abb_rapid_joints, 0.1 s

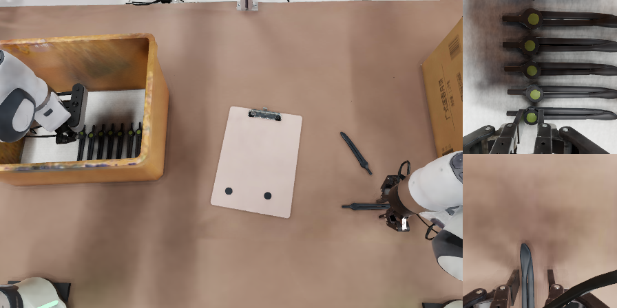R joints -23 8 42 -167 -30 172 136, 281 -373 13, -2 2 -100, -100 -6 2, 38. L joints -6 18 2 -141 1 158 81, 477 493 28, -1 0 -100, -100 -7 1, 20. Camera 134 -24 853, 33 7 -94, 4 -100 -6
T_ROB_R: MoveAbsJ [-22.9,8.0,42.0,-167.0,-30.1,171.7,135.7], vmax, fine, tool0;
T_ROB_R: g_MoveTo 37.8;
T_ROB_L: MoveAbsJ [-6.3,17.9,1.6,-140.8,1.1,158.3,80.7], vmax, fine, tool0;
T_ROB_L: g_MoveTo 20.2;

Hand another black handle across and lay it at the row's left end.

T_ROB_R: MoveAbsJ [-21.5,10.0,41.7,-164.0,-32.7,170.2,137.8], vmax, fine, tool0;
T_ROB_R: g_MoveTo 37.9;
T_ROB_L: g_MoveTo 0.1;
